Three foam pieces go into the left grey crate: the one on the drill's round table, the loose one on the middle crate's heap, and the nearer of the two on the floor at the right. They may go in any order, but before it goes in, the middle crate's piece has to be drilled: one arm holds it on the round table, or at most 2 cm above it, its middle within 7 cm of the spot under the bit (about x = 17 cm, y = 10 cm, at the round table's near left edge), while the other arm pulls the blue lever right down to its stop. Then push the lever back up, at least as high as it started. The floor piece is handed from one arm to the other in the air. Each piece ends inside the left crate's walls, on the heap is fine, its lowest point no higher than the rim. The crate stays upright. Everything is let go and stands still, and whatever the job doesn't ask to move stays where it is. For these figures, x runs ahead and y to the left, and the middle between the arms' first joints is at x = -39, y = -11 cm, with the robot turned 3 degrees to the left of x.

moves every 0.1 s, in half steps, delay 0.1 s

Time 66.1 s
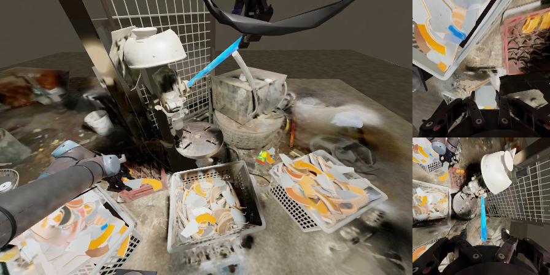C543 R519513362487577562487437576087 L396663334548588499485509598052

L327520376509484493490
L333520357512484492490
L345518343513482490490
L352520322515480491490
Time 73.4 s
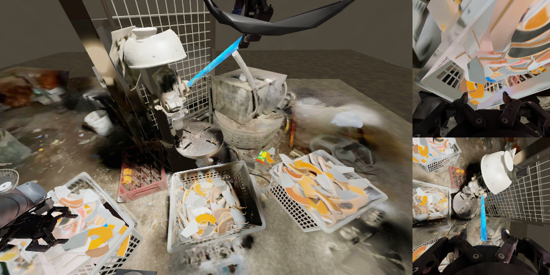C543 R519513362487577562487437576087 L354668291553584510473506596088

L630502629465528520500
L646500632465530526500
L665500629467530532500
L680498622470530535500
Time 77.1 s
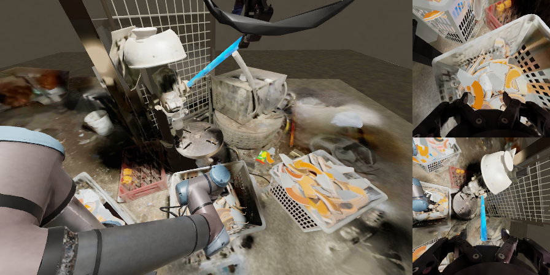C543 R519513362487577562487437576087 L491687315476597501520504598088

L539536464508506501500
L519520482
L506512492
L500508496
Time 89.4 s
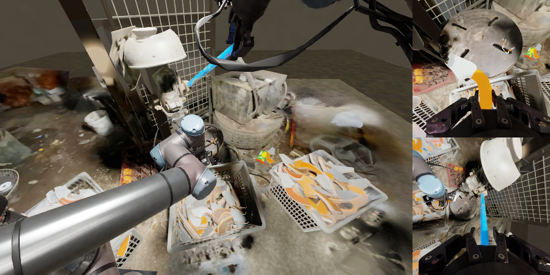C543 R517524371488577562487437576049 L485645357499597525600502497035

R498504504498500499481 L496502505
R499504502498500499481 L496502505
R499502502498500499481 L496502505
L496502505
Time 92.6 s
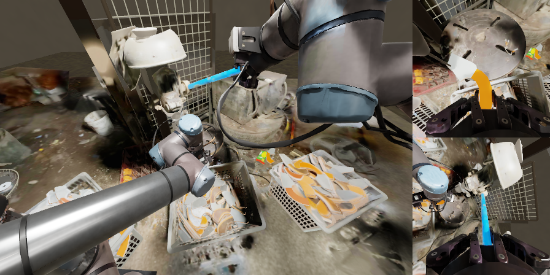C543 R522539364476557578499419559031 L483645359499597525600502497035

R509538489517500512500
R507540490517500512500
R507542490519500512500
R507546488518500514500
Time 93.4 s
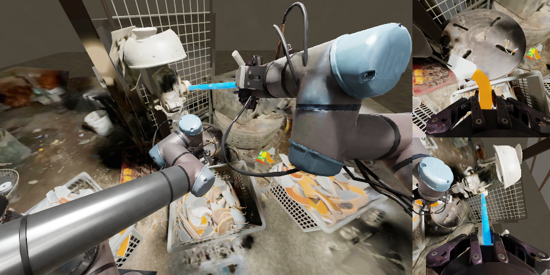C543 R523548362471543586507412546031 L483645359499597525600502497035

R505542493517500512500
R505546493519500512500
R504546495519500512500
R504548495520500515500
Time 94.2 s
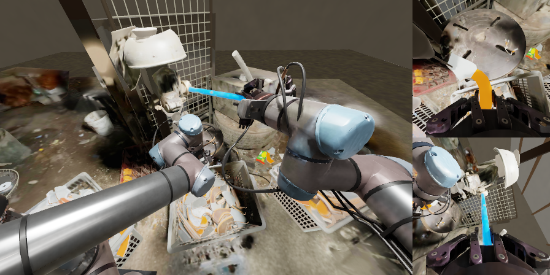C543 R524558360468526591516407533031 L483645359499597525600502497035

R502540501515500511500
R501542503515500511500
R501542503517500512500
R499546502517500512500
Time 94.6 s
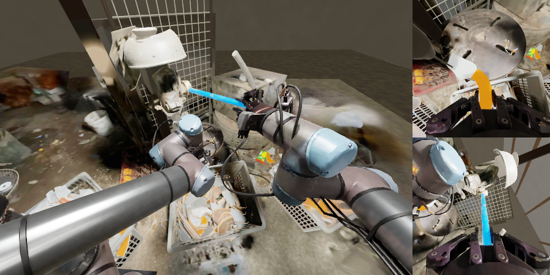C543 R524563360467518593521406526031 L483645359499597525600502497035

R499538502513500510500
R498538504515500511500
R498540504515500511500
R498542506517500512500
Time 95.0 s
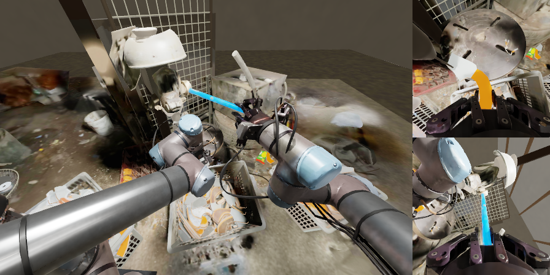C543 R524567361466510593525405520031 L483645359499597525600502497035

R497546507516500513500
R496548509518500514500
R494548508518500514500
R493548510518500514500
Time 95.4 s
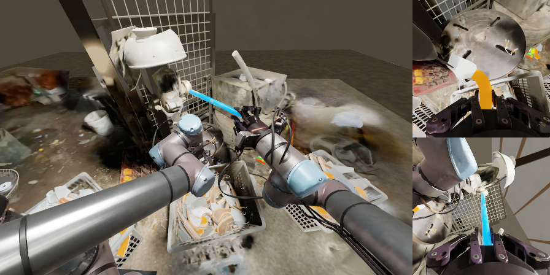C543 R524572361466502594530405513031 L483645359499597525600502497035

R493548510519500512500
R492548509519500512500
R494538508515500511500
R493538510515500511500
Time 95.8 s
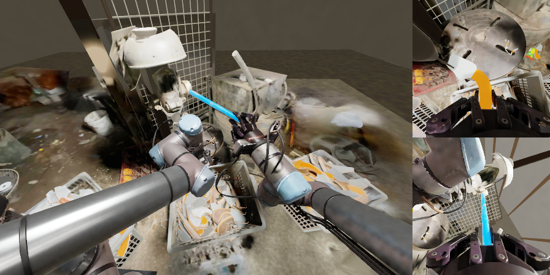C543 R523578363466492594535406505031 L483645359499597525600502497035

R493538510515500511500
R490542513517500512500
R493538512515500511500
R490536513515500511500
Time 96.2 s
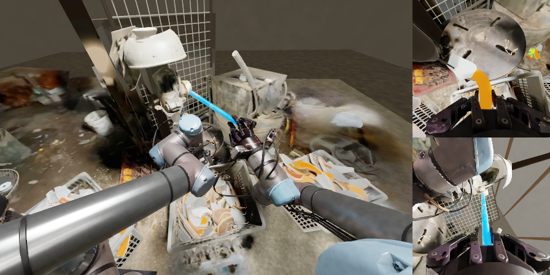C543 R522582364466485593539408499031 L483645359499597525600502497035

R489538515517500512500
R488540517517500512500
R488540517519500512500
R488542519518500514500
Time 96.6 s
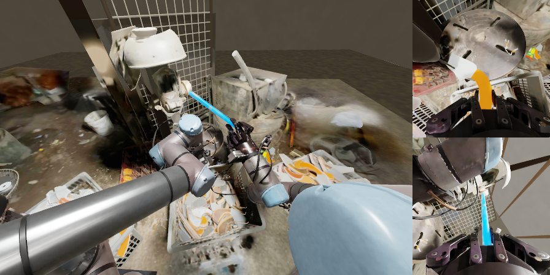C543 R521586365467477592543410492031 L483645359499597525600502497035

R487542521518500514500
R486542522520500515500
R484542522520500515500
R487538521519500512500
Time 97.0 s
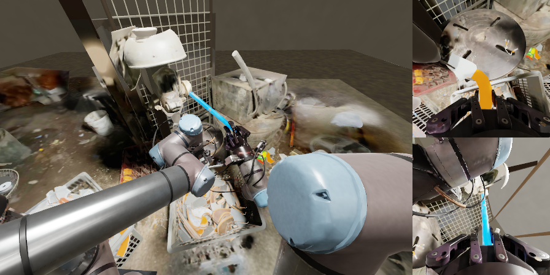C543 R520591368469468589548414485031 L483645359499597525600502497035

R485538520517500512500
R484536522517500512500
R484536522517500512500
R484534522517500512500
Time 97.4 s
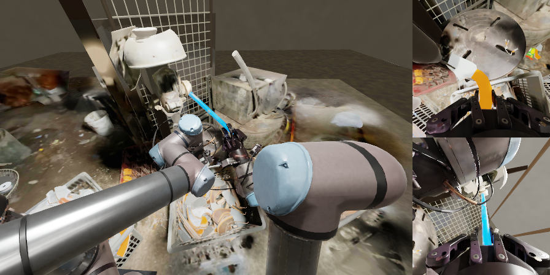C543 R518595370471459587552418479031 L483645359499597525600502497035

R486532522517500512500
R488528519513500510500
R488524517511500509500
R488522517509500508500
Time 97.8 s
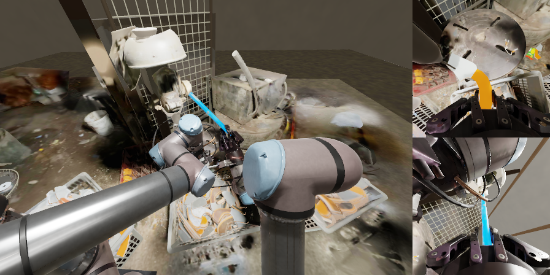C543 R516599372473452584556422473031 L483645359499597525600502497035

R489522515509500508500
R489520515510500507500
R490518513508500506500
R492518514508500506500
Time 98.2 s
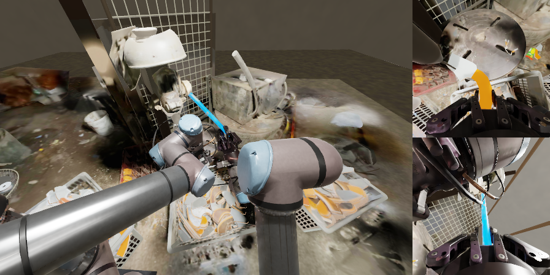C543 R515601374475448581559425470031 L483645359499597525600502497035

R493516512507500505500
R493514510505500504500
R493512510505500504500
R494512508505500504500
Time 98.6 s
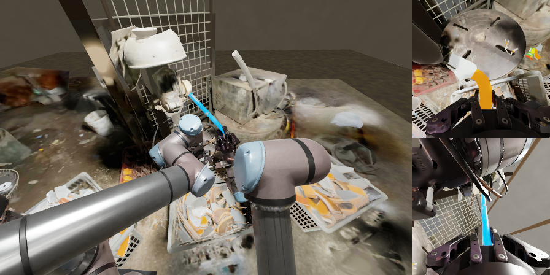C543 R514603376476445580560427467031 L483645359499597525600502497035

R494510508
R494510508505500504500
R494510508
R494510508
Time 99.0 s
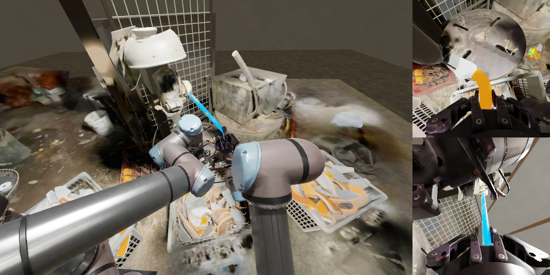C543 R514604376477443579561429466031 L483645359499597525600502497035

R495508507503500503500
R495508507
R495508507504500502500
R496508505
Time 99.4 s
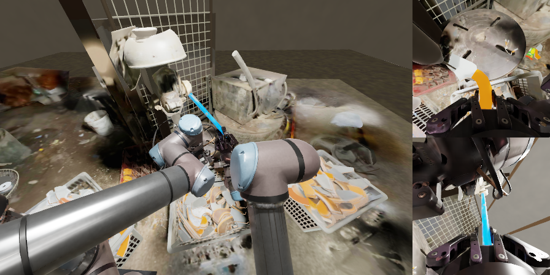C543 R513604377477441578562430465031 L483645359499597525600502497035

R496508505
R496508505504498502500
R495508507
R495508507
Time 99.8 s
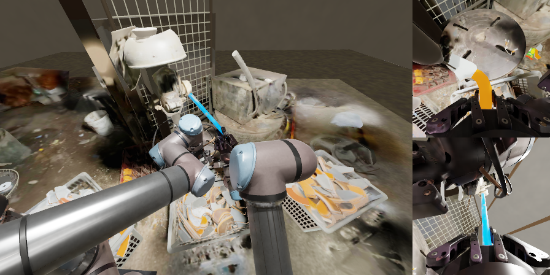C543 R513605378478440577562430464031 L483645359499597525600502497035

R495508507503500503500
R497506507
R498506506
R498504504
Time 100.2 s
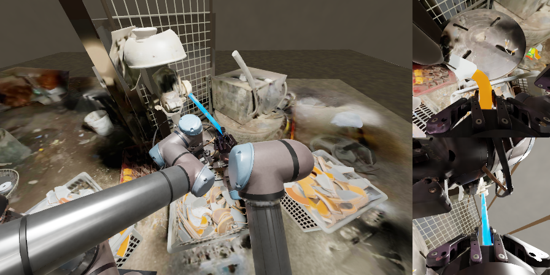C543 R513605378478439576563432463031 L483645359499597525600502497035

R499504502
R499504502
R499504502
R499504502
R499504502
R499504502
R499504502
R499504502
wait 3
R498504504
R498506504
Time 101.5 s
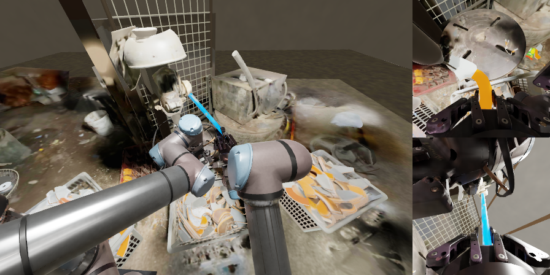C543 R512606378479438576563432462031 L483645359499597525600502497035

R498506506502500501500
R496508505
R496508505
R496508505
R496508505
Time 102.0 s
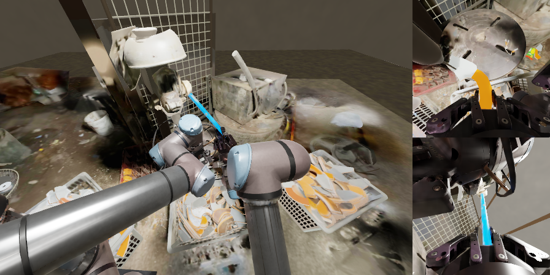C543 R512605378479437575564433461031 L483645359499597525600502497035

R496508505
R496508505
R496508505
R496508505
R496508505
R496508505
R496508505
R498508506
R496508505
R496508505
R501500498493498497500
R506494492488498493500
R511486485482498490500
R516478477481500488500
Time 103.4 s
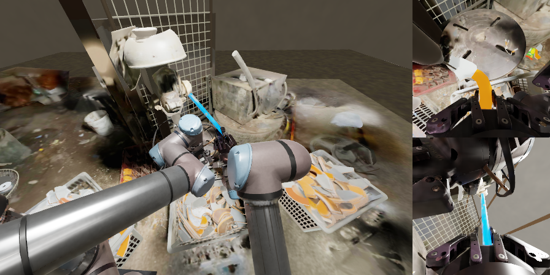C543 R512606378478438576563432463031 L483645359499597525600502497035

R517472475483500488500
R520468474483500488500
R518466473483500488500
R521464472481500488500
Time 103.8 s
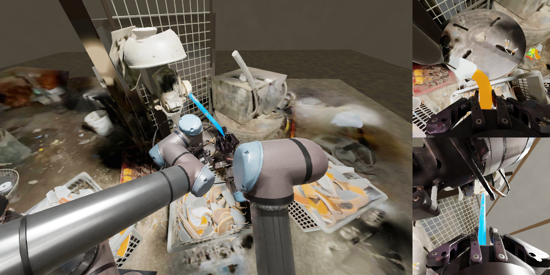C543 R514603376475446580560426469031 L483645359499597525600502497035

R521462472482500486500
R521462472482500486500
R520460474482500486500
R520460474482502486500
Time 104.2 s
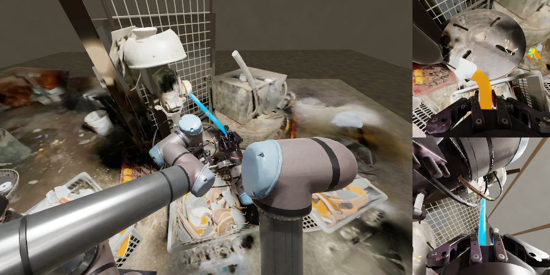C543 R516599373472454584556421475031 L483645359499597525600502497035

R520458474481502488500
R517462475483502488500
R516460477481500488500
R516460477481500488500
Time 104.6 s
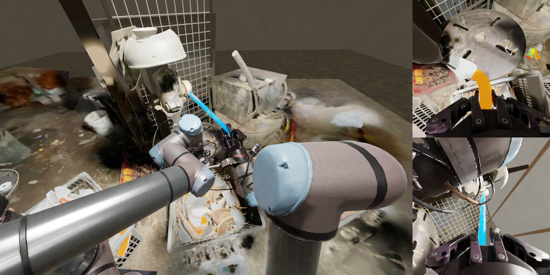C543 R518595370470462588551416481031 L483645359499597525600502497035

R516458478482500486500
R516456477482500486500
R515462480485500489500
R514460482483500488500
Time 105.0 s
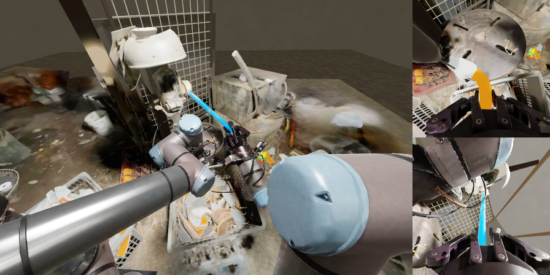C543 R520590367468471590547412488031 L483645359499597525600502497035

R512460481483500488500
R514458482482502486500
R512460483484502487500
R512458483484502487500
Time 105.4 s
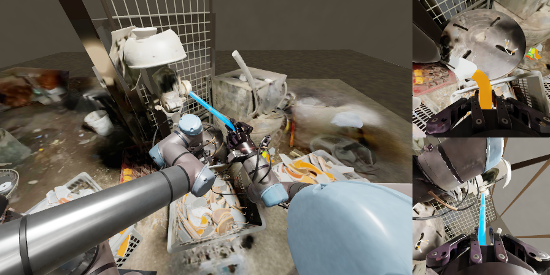C543 R521586365467479592543410495031 L483645359499597525600502497035

R512456483483500488500
R512454483481500488500
R510462487485500489500
R510462487485500489500
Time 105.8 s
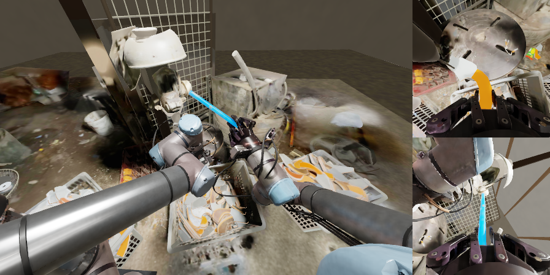C543 R522581364466488593538407502031 L483645359499597525600502497035

R510460487485500489500
R510456487483500488500
R507464490487500490500
R507460490487500490500
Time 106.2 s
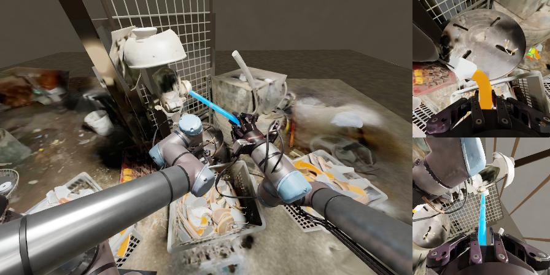C543 R523577362466496594534406508031 L483645359499597525600502497035

R506460492486500487500
R506454492486500487500
R505462493489500491500
R505460493487500490500
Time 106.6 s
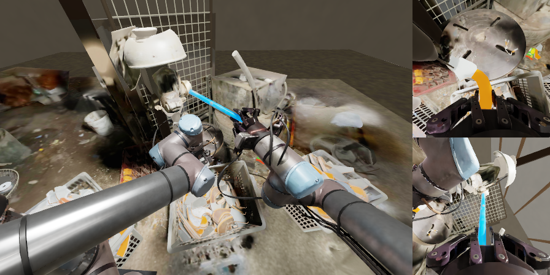C543 R524573362466504594529406515031 L483645359499597525600502497035

R505458493487500490500
R505454493483502488500
R505460493487502490500
R504458495487502490500
